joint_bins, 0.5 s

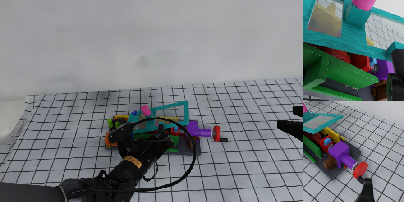R joints -31 62 -38 67 62 -99, 284 -266 236, 69 50 -52, 58 -81 -1, 59. L joints -51 95 -31 -34 -41 -30, 309 28 134, 80 -46 -39, -9 -72 69, 15. Camera 24 39 577, 69 2 -72, -1 -100 -4

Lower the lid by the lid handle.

128 128 128 128 128 128 152 121 154 126 131 106 115 0
